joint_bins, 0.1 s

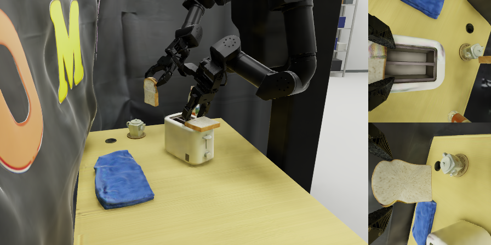R joints 22 -89 26 -129 111 2 23, 382 -267 266, 71 30 -64, -39 92 0, 89. L joints -1 18 -57 -129 -50 84 -58, 246 -21 168, 17 -39 -91, -92 -40 -1, 60. Camera 613 1130 618, -26 -90 -36, -96 28 0

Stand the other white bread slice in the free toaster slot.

128 128 128 128 128 128 128 235 128 128 128 128 128 128 128 161
